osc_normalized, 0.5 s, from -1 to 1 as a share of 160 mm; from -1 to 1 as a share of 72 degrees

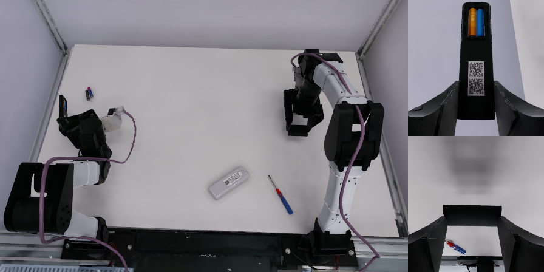R 373 -278 65, -2 3 -100, -2 -100 -3, 62. L 333 434 119, 77 59 -24, -16 -18 -97, 40. Camera -163 6 945, 49 1 -87, 2 -100 0

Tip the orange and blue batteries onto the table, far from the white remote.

[0.000, 0.000, 0.000, 0.000, 0.000, 0.000, -0.10, -0.001, 0.003, -0.003, -0.004, 0.000, 0.000, 0.46]
